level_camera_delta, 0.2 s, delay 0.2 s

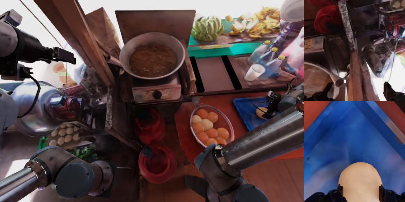R 679 804 312, -1 100 0, 61 1 79, 57. L -334 329 341, 4 87 49, -99 -1 10, 87. Camera 843, -4 89 46, 100 5 0

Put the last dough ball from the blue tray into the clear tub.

R460404491500476496501 L500500500500500500501
